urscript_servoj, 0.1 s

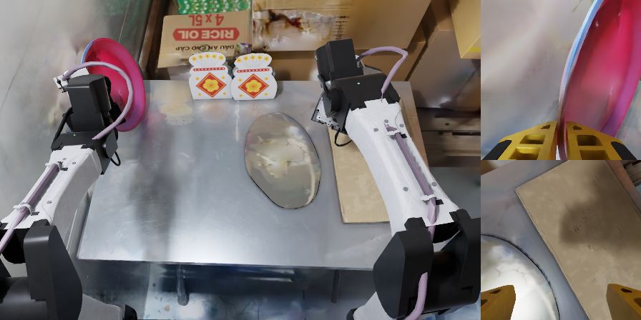R joints 10 98 90 -58 21 32, 407 -216 190, 43 -28 -86, -46 -89 6, 65. L joints 3 92 63 -6 -24 -14, 453 327 179, 71 45 -53, 52 -85 -3, 5. Camera -12 -27 825, 46 4 -89, 1 -100 -4
servoj([0.1726, 1.7188, 1.5712, -1.0122, 0.3644, 0.5621]) # right
rq_move(80) # right
servoj([0.0611, 1.6134, 1.0994, -0.1101, -0.4137, -0.2500]) # left
rq_move(243) # left

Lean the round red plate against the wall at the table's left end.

servoj([0.2298, 1.8436, 1.6020, -0.9549, 0.4901, 0.7486]) # right
rq_move(89) # right
servoj([0.0788, 1.6739, 1.1386, -0.0800, -0.4857, -0.1531]) # left
rq_move(255) # left
